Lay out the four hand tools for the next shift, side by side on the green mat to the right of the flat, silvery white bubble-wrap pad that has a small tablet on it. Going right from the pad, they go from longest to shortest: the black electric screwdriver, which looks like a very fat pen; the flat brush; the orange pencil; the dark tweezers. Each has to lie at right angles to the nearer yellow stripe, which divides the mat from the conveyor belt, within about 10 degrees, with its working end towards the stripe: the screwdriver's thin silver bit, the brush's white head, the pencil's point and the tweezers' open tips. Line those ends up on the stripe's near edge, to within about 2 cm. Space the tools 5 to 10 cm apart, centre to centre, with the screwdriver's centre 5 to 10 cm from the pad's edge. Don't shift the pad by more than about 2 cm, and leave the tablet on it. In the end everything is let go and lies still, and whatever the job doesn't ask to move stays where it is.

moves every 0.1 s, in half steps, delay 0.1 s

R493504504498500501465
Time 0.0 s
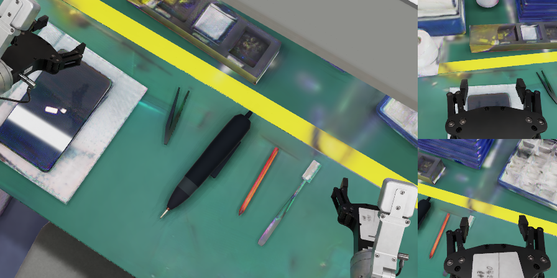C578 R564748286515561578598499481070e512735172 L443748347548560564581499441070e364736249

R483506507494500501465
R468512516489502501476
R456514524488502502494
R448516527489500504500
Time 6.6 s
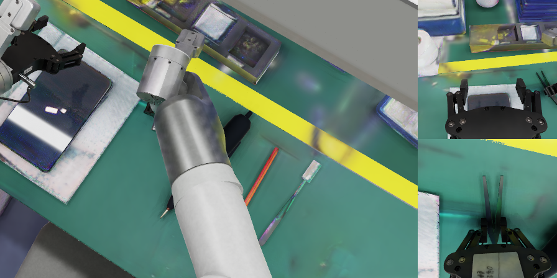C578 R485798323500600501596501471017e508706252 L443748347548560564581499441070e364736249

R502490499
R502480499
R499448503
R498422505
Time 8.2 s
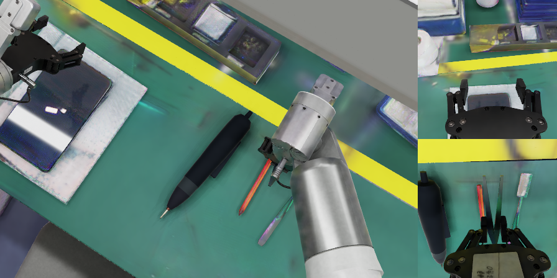C578 R538786299501600500585500448017e546699225 L443748347548560564581499441070e364736249

R499562498
R496552497
R496532500
R496520500
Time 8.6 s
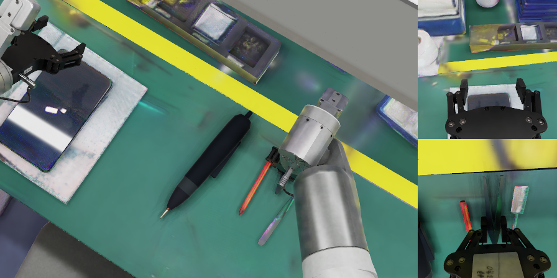C578 R538797299500600500585500448017e543703225 L443748347548560564581499441070e364736249

R499508503
R498500501
R497496504
R497496504
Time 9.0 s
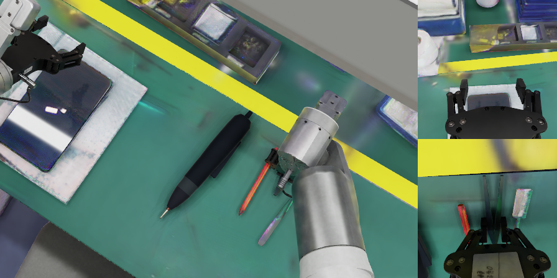C578 R538798299500600500585500448017e543703226 L443748347548560564581499441070e364736249

R499498503
R499498503
R499498503
R499498503
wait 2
R498498501501500502514
R498496501501500502511
R500494500500500500508
R502494499
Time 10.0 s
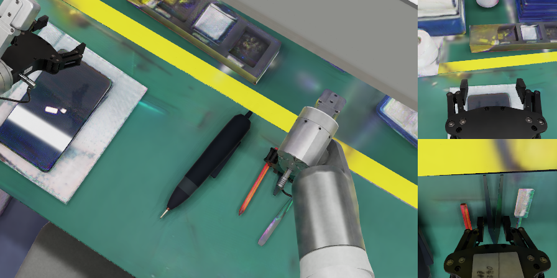C578 R537797299500600500586500448028e543703226 L443748347548560564581499441070e364736249

R502482499
R502470499
R490438503503502498500
R478414506
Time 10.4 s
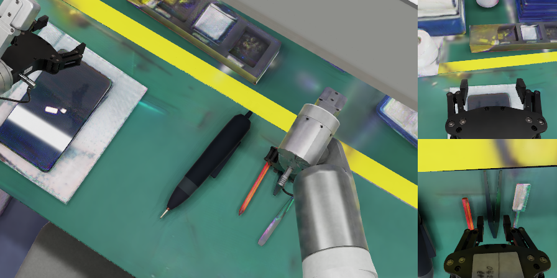C578 R537791299500600500585500448028e545701225 L443748347548560564581499441070e364736249

R439422514509506495500
R411444520514510492500
R384476517515506494500
R383496515514506492500
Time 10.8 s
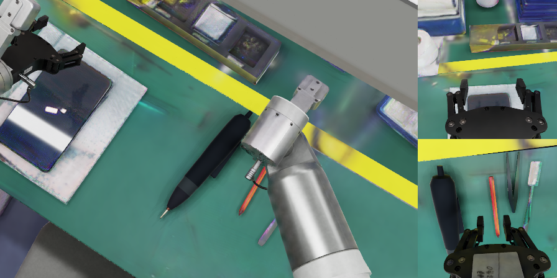C578 R522779303506599508582500442028e545700225 L443748347548560564581499441070e364736249

R397512509510506494500
R413520505507504496500
R452524500
R471524498499500498500
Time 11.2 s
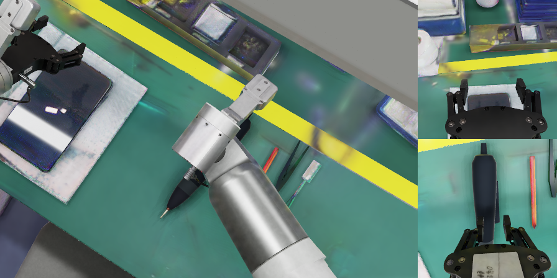C578 R505781305510599514580501440028e540704229 L443748347548560564581499441070e364736249

R495516498
R496508497e502494503
Re505492502
hold
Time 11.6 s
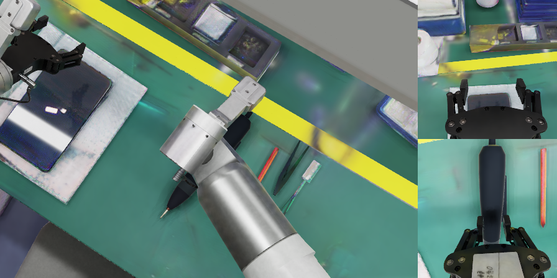C578 R504783305511598514580500439028e539705230 L443748347548560564581499441070e364736249

hold
hold
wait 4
R500504500500502500534
R500508500500502500534
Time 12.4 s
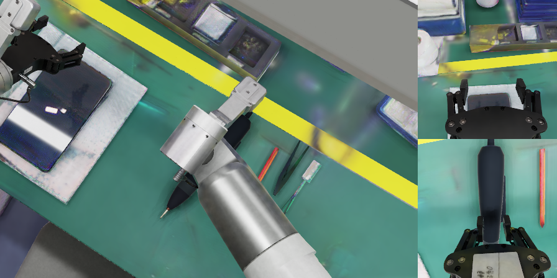C578 R504783305511598514579500439038e539705230 L443748347548560564581499441070e364736249

R500516500500500500524
R498522501500498500506
R498530501
R497534499
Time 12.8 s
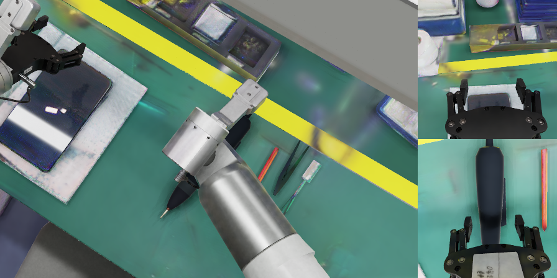C578 R505788305511598514579500438061e538706230 L443748347548560564581499441070e364736249

R497534499
R497532499
R497524499
R496518497
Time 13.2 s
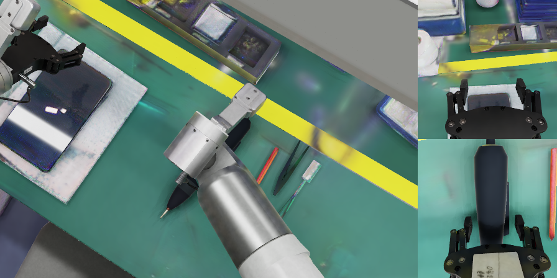C578 R505794305511599514579500438061e537708230 L443748347548560564581499441070e364736249

R497508499
hold
hold
hold
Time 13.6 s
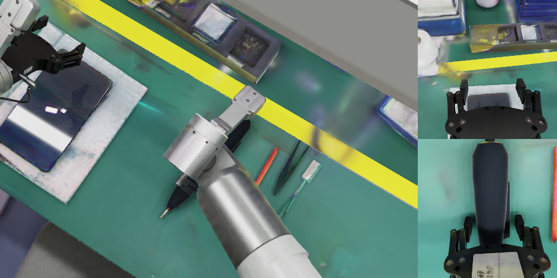C578 R505795305511599513579500438061e536708230 L443748347548560564581499441070e364736249

R498500501500500500460
R498500501500500500460
R498500501500500500460
R498500501501500502460
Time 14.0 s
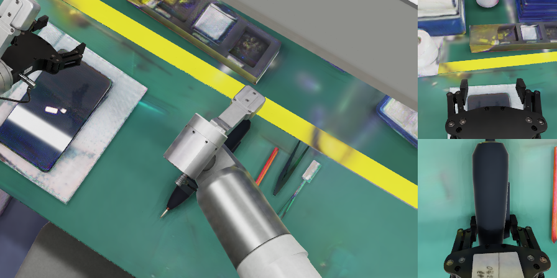C578 R504795305511599513579500439045e536708230 L443748347548560564581499441070e364736249

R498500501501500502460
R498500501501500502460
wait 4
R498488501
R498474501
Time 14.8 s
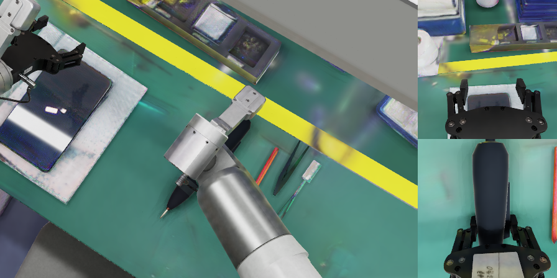C578 R504795305510599513579500439045e537708230 L443748347548560564581499441070e364736249

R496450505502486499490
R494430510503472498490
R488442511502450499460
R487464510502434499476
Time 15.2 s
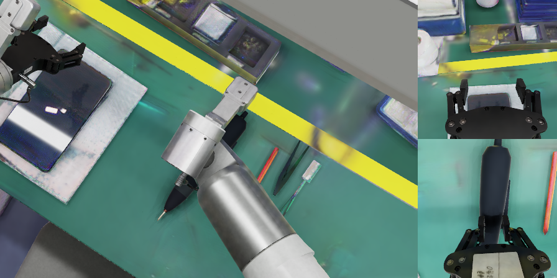C578 R502784305507599516590500457005e539704230 L443748347548560564581499441070e364736249

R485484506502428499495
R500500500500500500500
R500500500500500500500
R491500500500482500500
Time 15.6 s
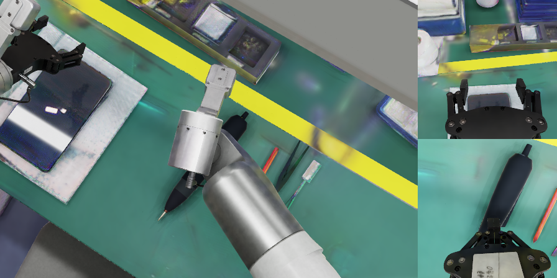C578 R500783306503598517598501479000e541701231 L443748347548560564581499441070e364736249

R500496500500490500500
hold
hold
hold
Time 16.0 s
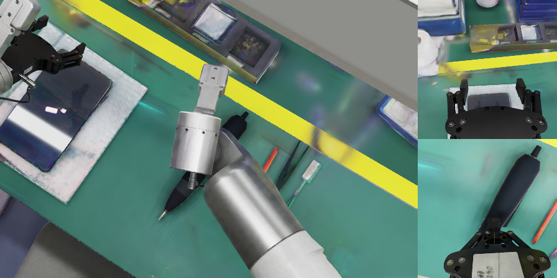C578 R500783306502598518599501483000e541701231 L443748347548560564581499441070e364736249

hold
R503500498500508500540
R506500499500516500540
R510502497499536498540
R513502495499550498534
R508502493500548500521
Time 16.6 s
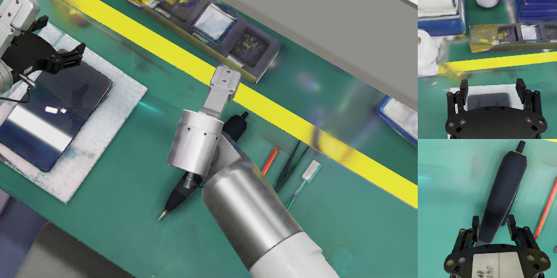C578 R502783305507598516592500460051e541702230 L443748347548560564581499441070e364736249

R509502495500544500511
R503502496501530502500
R501502497499518503500e500496504
R501500497498508501500e501490506
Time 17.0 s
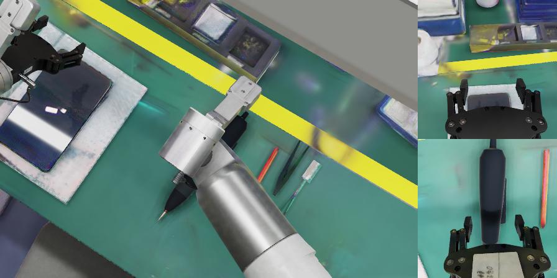C578 R503783304510599514580501440061e540704230 L443748347548560564581499441070e364736249

R505498502
hold
hold
hold
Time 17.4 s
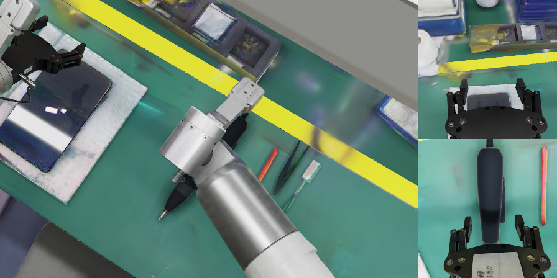C578 R503783304510599514580500440061e540703231 L443748347548560564581499441070e364736249

R500510500
R498520501
R498536501
R498544501
R501546497
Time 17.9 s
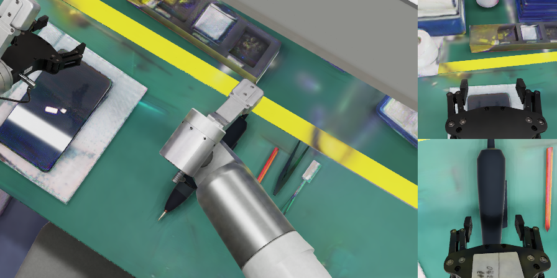C578 R503788305510598514580500440061e539704231 L443748347548560564581499441070e364736249

R498542497
R498532497
R498524497
R499512498
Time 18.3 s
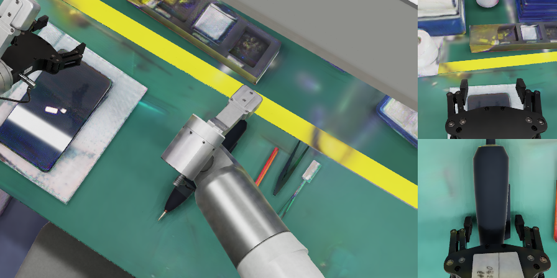C578 R503795305510598514580500439061e537707231 L443748347548560564581499441070e364736249

R499504498
hold
hold
R498500501500500500460
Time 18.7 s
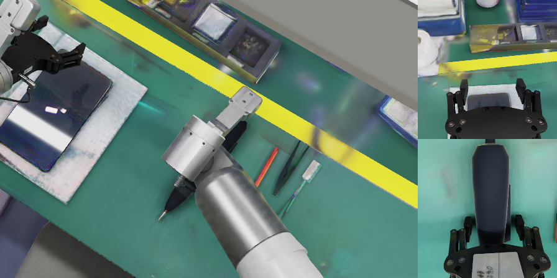C578 R503796305510599514580500440061e536707231 L443748347548560564581499441070e364736249

R500500500500500500460
R500500500500500500460
R498500501500500500460
R500500500500500500460
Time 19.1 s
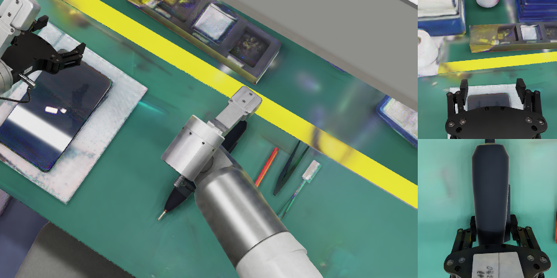C578 R503796305511599514580500440045e536707231 L443748347548560564581499441070e364736249

R500500500500500500460
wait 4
R500488500
R500476500
R497448504502486499490
